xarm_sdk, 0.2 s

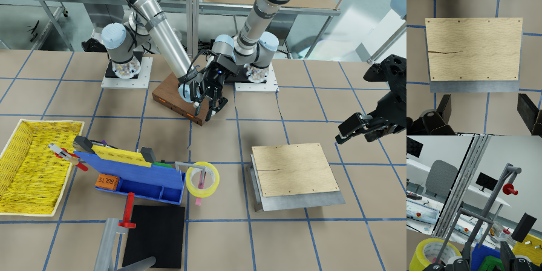R 519 41 332, 96 -26 -10, -19 -88 44, 37. L 640 413 412, 0 0 -100, -8 100 0, 76. Camera 860 13 813, -48 5 -87, 1 100 5
right.set_servo_cartesian([519.3, 40.7, 331.6, 103.0, -63.1, 63.2])
right.set_gripper_position(356)
left.set_servo_cartesian([640.5, 413.5, 412.2, -180.0, 0.2, -175.5])
left.set_gripper_position(736)

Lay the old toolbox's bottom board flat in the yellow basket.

right.set_servo_cartesian([510.4, 60.2, 337.7, 101.5, -61.6, 65.4])
right.set_gripper_position(348)
left.set_servo_cartesian([640.5, 413.6, 412.1, -180.0, 0.2, -175.5])
left.set_gripper_position(738)
